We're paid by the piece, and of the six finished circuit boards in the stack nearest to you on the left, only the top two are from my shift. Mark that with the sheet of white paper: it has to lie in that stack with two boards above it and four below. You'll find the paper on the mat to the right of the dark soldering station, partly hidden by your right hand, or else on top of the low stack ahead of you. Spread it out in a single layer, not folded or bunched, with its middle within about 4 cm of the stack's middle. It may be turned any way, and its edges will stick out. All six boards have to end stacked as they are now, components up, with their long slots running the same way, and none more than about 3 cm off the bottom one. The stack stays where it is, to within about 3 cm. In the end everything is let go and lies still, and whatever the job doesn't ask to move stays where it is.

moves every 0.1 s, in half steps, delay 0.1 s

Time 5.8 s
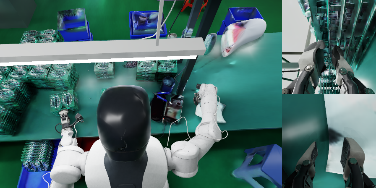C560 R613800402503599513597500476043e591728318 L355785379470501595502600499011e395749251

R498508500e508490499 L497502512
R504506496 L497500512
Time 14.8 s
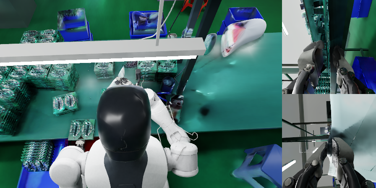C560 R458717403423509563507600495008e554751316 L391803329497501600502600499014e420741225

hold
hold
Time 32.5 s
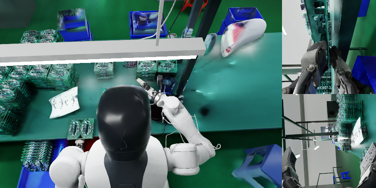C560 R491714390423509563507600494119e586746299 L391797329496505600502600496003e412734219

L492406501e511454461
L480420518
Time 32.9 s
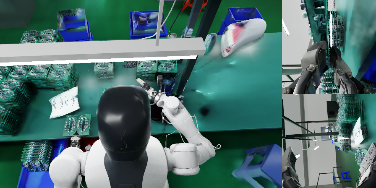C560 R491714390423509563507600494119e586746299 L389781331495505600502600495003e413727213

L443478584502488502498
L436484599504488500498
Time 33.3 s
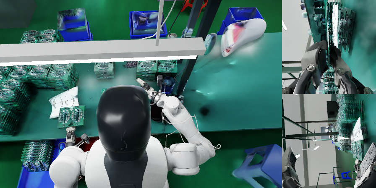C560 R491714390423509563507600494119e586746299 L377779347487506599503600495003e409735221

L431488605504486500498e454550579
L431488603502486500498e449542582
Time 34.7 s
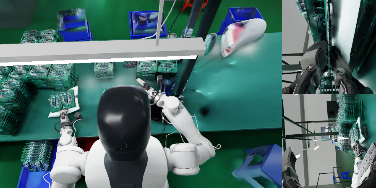C560 R491714390423509563507600494119e586746299 L355784380471504596503600497003e396750251

hold
L500502502500500500514
L500504502500500500511
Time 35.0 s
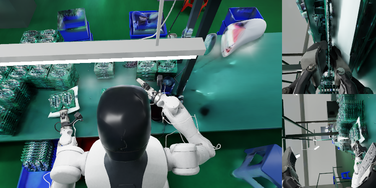C560 R491714390423509563507600494119e586746299 L355784380471504595503600497004e396750251

L500504500500500500507
L500506498
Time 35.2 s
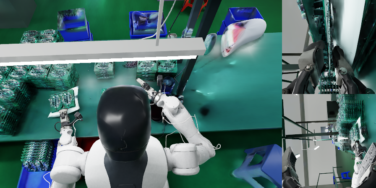C560 R491714390423509563507600494119e586746299 L354784381471503595503600497012e396750252

L505506488
L508508479
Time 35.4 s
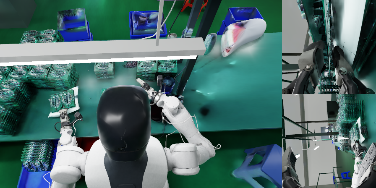C560 R491714390423509563507600494119e586746299 L355784380471503596502600498012e396750251

L513508461
L516506449
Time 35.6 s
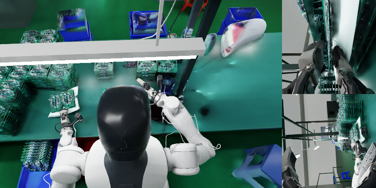C560 R491714390423509563507600494119e586746299 L356784378471503596503600497012e397749249

L517496441e499474442
L519484437e495468437
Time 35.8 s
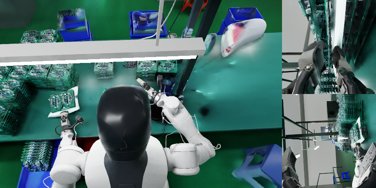C560 R491714390423509563507600494119e586746299 L357784373470503595503600497012e397748245

L523472436
L524466432
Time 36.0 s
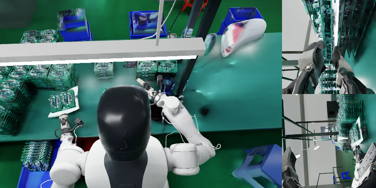C560 R491714390423509563507600494119e586746299 L359782367471503596503600497012e397745239

L514472449
L509484465
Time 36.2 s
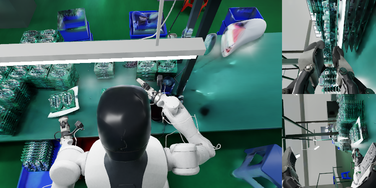C560 R491714390423509563507600494119e586746299 L361779361471504596502600497012e398741233

L503492484
L499498492
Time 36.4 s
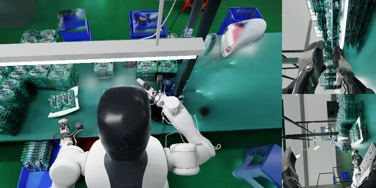C560 R491714390423509563507600494119e586746299 L362777359471504596502600497012e398740230

hold
hold
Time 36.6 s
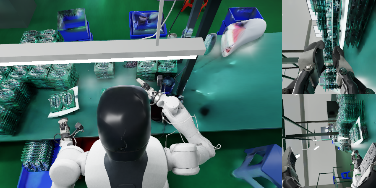C560 R491714390423509563507600494119e586746299 L362777358471504596503600497012e399739230

hold
hold
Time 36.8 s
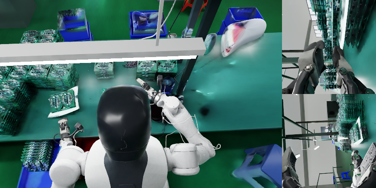C560 R491714390423509563507600494119e586746299 L362777358471504596503600497012e399739229

hold
hold
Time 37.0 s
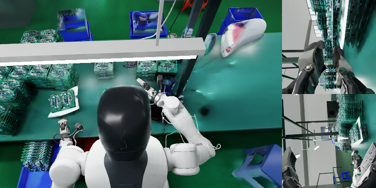C560 R491714390423509563507600494119e586746299 L362777358471504596503600497012e399739229

hold
hold
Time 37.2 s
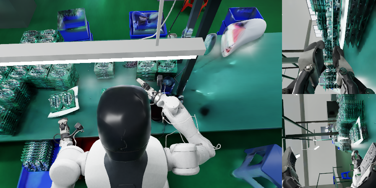C560 R491714390423509563507600494119e586746299 L362777358471504596503600497012e399739229

hold
hold
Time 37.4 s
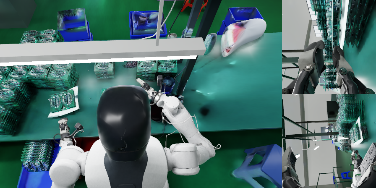C560 R491714390423509563507600494119e586746299 L362777358471504596503600497012e399739229

hold
hold
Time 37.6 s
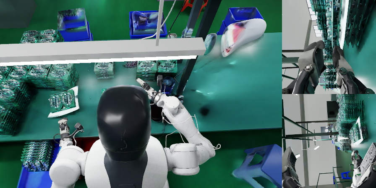C560 R491714390423509563507600494119e586746299 L362777358471504596503600497012e399739229

done
